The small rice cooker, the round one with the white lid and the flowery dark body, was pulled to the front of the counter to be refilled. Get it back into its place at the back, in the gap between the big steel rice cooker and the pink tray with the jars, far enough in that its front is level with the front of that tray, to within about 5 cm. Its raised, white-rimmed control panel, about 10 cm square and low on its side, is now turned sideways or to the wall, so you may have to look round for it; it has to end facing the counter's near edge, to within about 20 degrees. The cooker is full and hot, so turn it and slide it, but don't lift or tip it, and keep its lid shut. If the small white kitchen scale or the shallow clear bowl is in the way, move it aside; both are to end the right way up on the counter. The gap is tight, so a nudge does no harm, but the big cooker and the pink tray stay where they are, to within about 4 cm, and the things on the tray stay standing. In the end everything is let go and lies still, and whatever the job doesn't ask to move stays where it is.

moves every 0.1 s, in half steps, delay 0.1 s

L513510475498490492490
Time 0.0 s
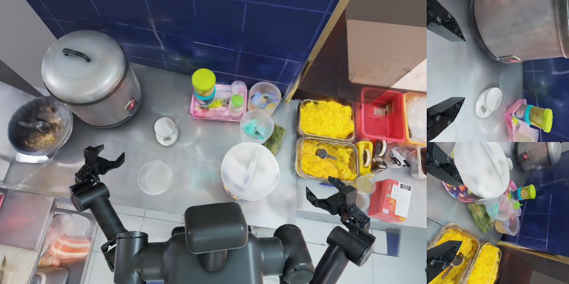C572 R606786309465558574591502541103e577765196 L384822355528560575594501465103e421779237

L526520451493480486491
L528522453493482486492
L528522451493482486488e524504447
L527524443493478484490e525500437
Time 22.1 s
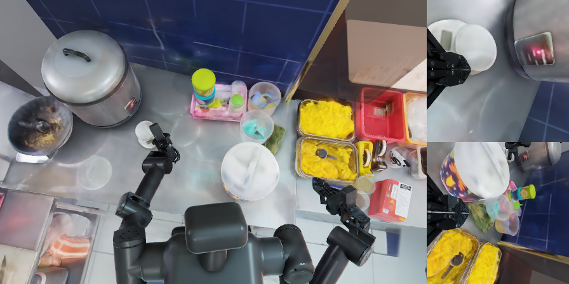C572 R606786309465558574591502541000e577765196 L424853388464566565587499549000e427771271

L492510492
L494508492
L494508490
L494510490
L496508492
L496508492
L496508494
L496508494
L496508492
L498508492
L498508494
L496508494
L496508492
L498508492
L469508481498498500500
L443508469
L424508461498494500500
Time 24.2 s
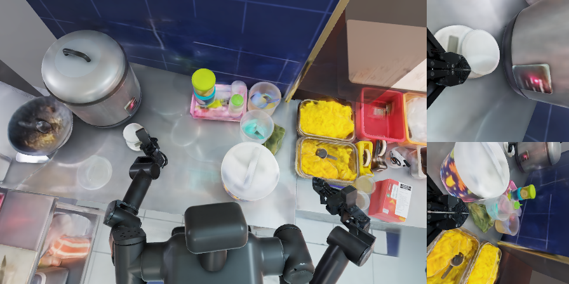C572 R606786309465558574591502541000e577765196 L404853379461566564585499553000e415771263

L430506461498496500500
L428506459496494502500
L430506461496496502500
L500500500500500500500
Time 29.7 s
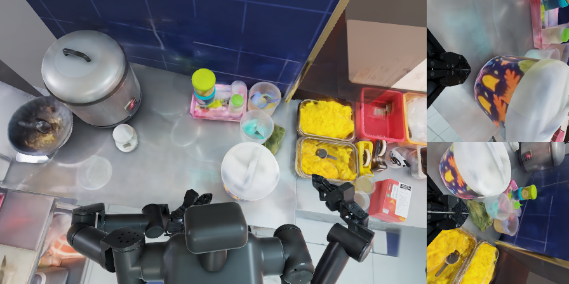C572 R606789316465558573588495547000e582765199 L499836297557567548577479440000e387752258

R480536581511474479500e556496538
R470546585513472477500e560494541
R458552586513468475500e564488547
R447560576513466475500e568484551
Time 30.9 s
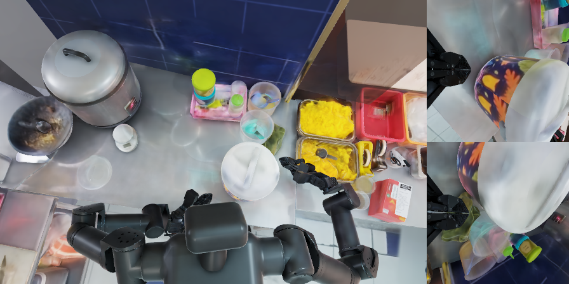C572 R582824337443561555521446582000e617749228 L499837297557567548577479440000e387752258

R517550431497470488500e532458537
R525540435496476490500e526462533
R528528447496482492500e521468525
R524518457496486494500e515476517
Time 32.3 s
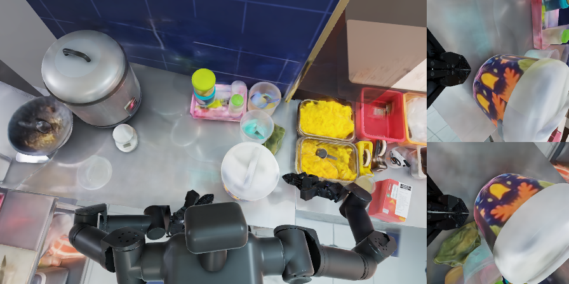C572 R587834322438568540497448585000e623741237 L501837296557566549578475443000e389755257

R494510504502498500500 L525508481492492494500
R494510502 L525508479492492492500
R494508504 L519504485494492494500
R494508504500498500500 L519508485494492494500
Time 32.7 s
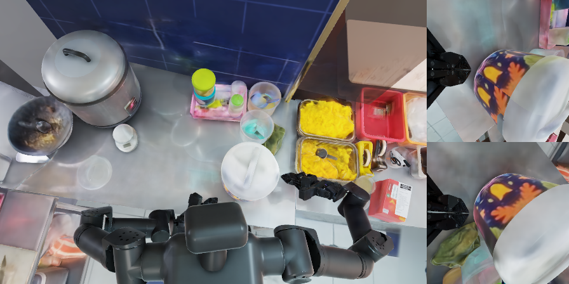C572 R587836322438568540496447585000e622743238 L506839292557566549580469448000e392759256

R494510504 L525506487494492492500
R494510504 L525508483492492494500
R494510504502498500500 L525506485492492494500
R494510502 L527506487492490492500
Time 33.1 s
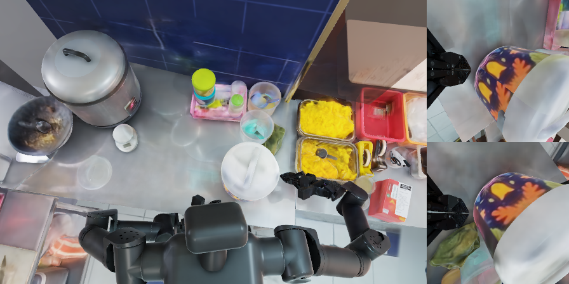C572 R586838323438568539494447584000e621745239 L511840290557566549581464454000e396762254

R494510506502498500500 L527508487492490492500
R494506504 L517506487494494494500
R494506504 L518506491494494496500
R494510502500498500500 L522506493494492494500
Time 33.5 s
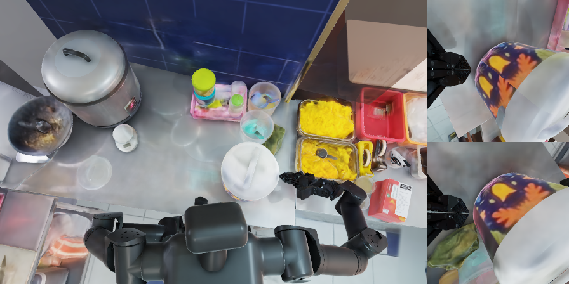C572 R585840324438568539493446584000e620747240 L515841288557566548582459460000e400766253

R492512502 L530504493494490492500
R492510506500498500500 L528508491492490492500
R492510504502496500500 L530508491492490492500
R494510504 L528508491492490492500
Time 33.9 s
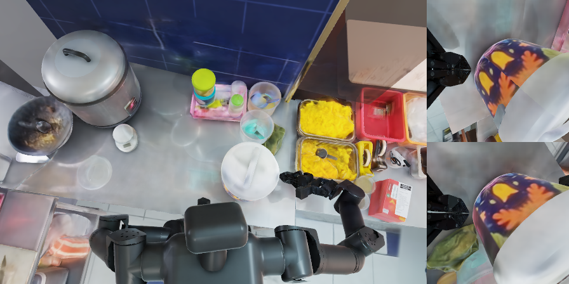C572 R584842324437568538491446583000e618749242 L521842286558565549582453467000e404769251

R494510506 L528508493492490492500
R492512504500498500500 L528508495492490492500
R492512504 L530506497490490492500
R492510506502498500500 L530506497490490492500
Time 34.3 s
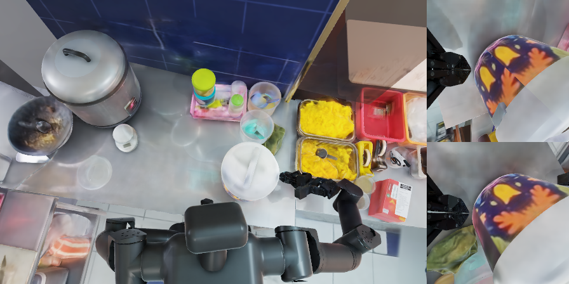C572 R583844325437568537490445583000e617751244 L526844285558565549581447475000e409773249

R492510504 L528506499492490492500
R492508504500498500500 L522506497494492494500
R492510504 L522506499494492494500
R492512504502496500500 L526508503492490492500
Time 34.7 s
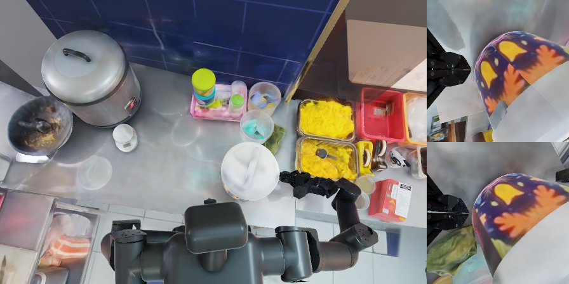C572 R583846326437568537488445583000e615753246 L531845285558565549580443482000e415776247

R492512502 L528508505490490492500
R492510506 L528506505490490492500
R492512506502498500500 L528506507492488490500
R492510504 L520506503494492494500
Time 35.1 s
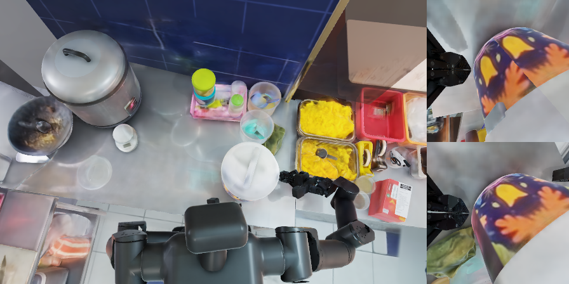C572 R582849326436568536486444582000e613754248 L537846287558565549577437491000e420778246

R490504504 L516504505494494496500
R486502503500498500500 L519500515494492494500
R482504501 L521500519492490492500
R480500499 L513494519496494496500
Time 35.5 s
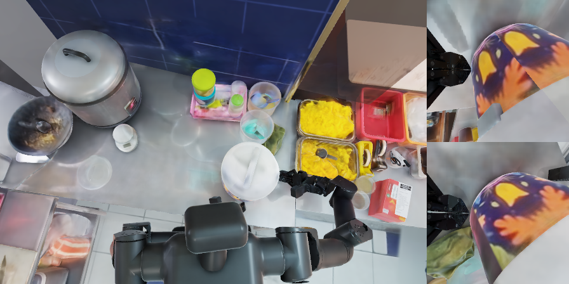C572 R580849328436568536486444581000e613755249 L541847289558565549575434498000e423779245

R476492495 L505486522
R482490493 L499486522
R488490491 L497484522
R486490491 L493482528
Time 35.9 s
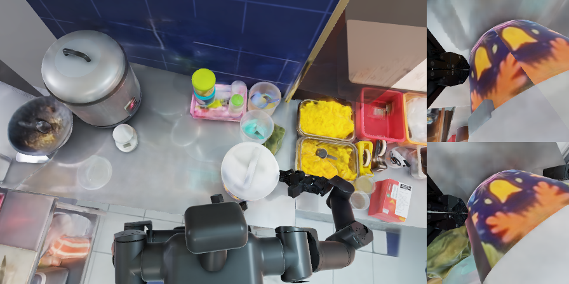C572 R578848327437569536486444582000e614754246 L542846290558566548575434498000e424779246

R482490491 L492480534
R479490489500500504500 L486482535506498500500
R477486485498502504500 L480482535508498504500
R473486481496504506500 L476484535510498506500
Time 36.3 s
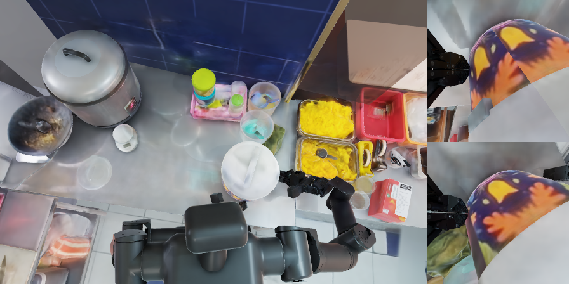C572 R578846327439570537487445582000e616753242 L540844290558566547576435497000e422778248

R471484479496506506500 L474484535512500505500
R469484479496506508500 L471486533512500507500
R469484477498504508500 L471486533512500507500
R469484479498504508500 L473484533512500507500
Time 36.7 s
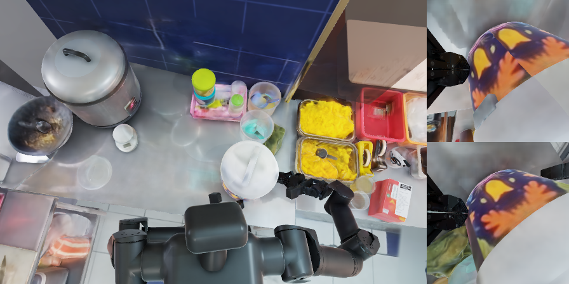C572 R576845324440570540494446584000e618750237 L536844291556567549579440491000e419777249

R467482479496506508500 L473484533512500507500
R467482481496506508500 L473484533512502505500
R467482481498506508500 L473486533512502505500
R465482484498506508500 L473486533512502507500
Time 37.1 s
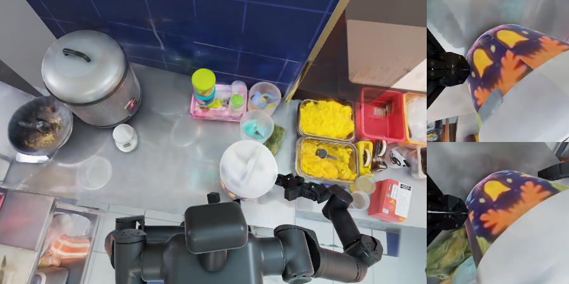C572 R575843322442570542500449586000e619747232 L532843292555567550582445484000e416775251

R465482484498506508500 L475486533512504507500
R465482486498504508500 L476484535510504508500
R465482486496504508500 L476484535510504508500
R465482486498506508500 L478482535512504507500
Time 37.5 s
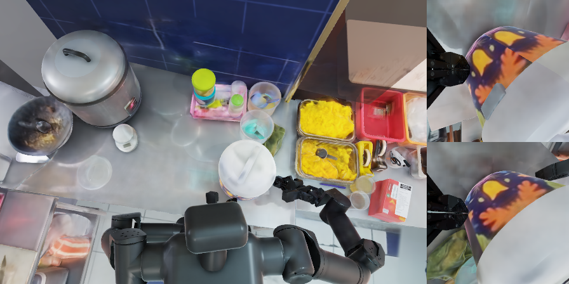C572 R573842319443570543506451587000e620745228 L528842294553568550584451477000e413773253

R465480486498506508500 L478482535512504507500
R465480486498506510500 L480482535512504505500
R465480488498506510500 L480482535512504505500
R465482490498508510500 L480482535510506506500
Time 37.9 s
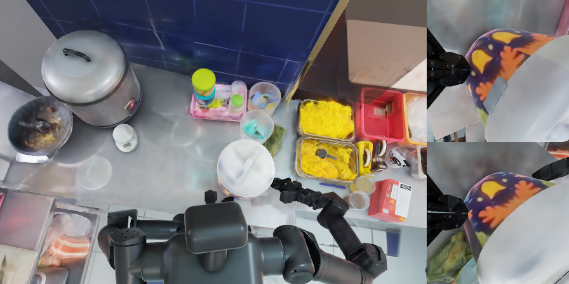C572 R571841317444570545513453588000e620744224 L524842295552568551585457470000e409771256

R466480492498508508500 L480480537510506504500
R466480492498508508500 L480480537510506504500
R466480492498506510500 L482482537510506504500
R466480492498506510500 L484480537512506503500
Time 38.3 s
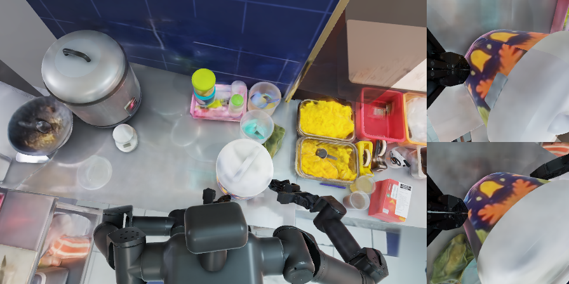C572 R569840315446570547520456588000e620743220 L520841297553569549585462463000e406768259

R466478494498508510500 L482480537512506503500
R466478494500508510500 L482480537510506502500
R466478494500508508500 L484480537510506502500
R466478494498508508500 L484478539510506504500
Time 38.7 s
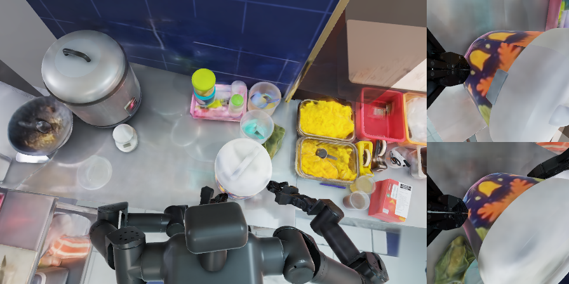C572 R566839314448570549527459587000e619742217 L517841299554569549583467456000e402765261

R466478496498506510500 L486478539512506503500
R466478496500506510500 L486478539512506501500
R468478497500508508500 L488478539510506502500
R466476498498508510500 L488476539510506502500
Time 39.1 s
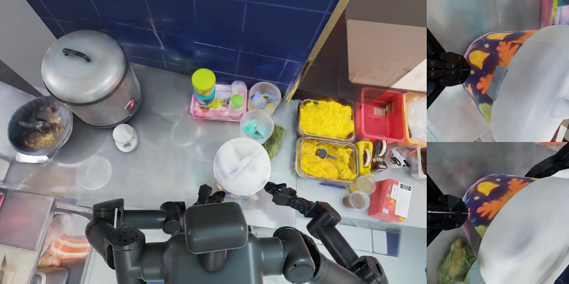C572 R563837312449570551534462586000e618742214 L513840302554569548581472449000e399762263

R468476497500508510500 L488476539510508502500
R468476497500508508500 L488476539512508501500
R466478498498508508500 L488476539512506501500
R468478499500508510500 L490478539510506502500
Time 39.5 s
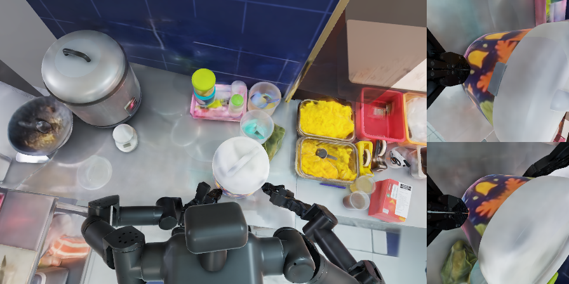C572 R561836311451570553541465584000e616742210 L510839304555569547578476442000e397758265

R468478499500508510500 L492476538510508502500
R468478499498508508500 L490476539510508502500
R468476499500508508500 L490476540512508499500
R470476501500508510500 L492476538512508499500
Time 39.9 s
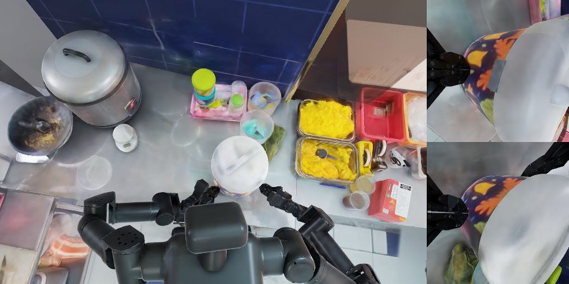C572 R558835310453569555548468582000e614743207 L507838307557569545574480436000e394755267

R468478499500508510500 L492476538510508502500
R468478501500508508500 L492476540510508502500
R468478501500508508500 L494476540510508500500
R468478501498508510500 L494476538510508500500
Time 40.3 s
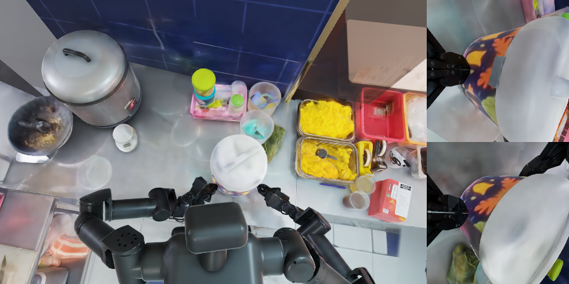C572 R556833309455569557554471579000e612743205 L505838310559569543569484430000e392752268

R468478499498508510500 L494476538512508501500
R468478501500508508500 L494476540512508501500
R470478501500510508500 L496478538510508500500
R470478501500510510500 L496476538510508500500
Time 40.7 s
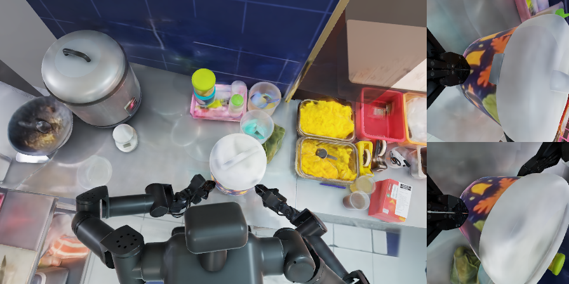C572 R553832309457569558561475575000e610744202 L502837314560569541565489424000e391749270

R470480503500508510500 L498476538510508500500
R470480503500508508500 L498476538510508500500
R472480505500510508500 L500476538510508500500
R472478505500510508500 L500474538510510500500
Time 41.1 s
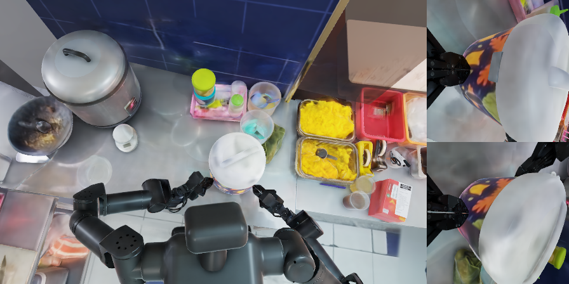C572 R550831308459568560567478571000e607746200 L500836317561569539559493420000e390746271

R472478505498510508500 L502474536510510500500
R476480505500508508500 L500476536512508499500
R480482505500508508500 L499476532510508500500
R486484507502506506500 L503478526508504498500
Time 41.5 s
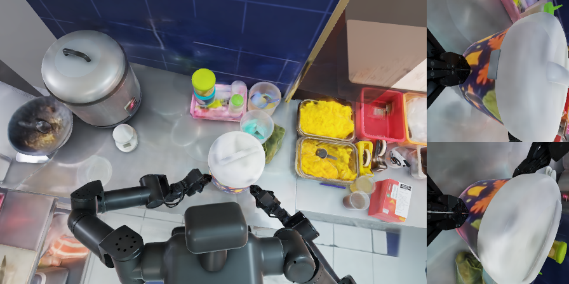C572 R546829308460568561572483567000e604747197 L498835320562569537553497415000e389744272

R492486502 L501480518506500498500
R498490498 L498484510
R504492496 L496486506
R506492500 L498488504
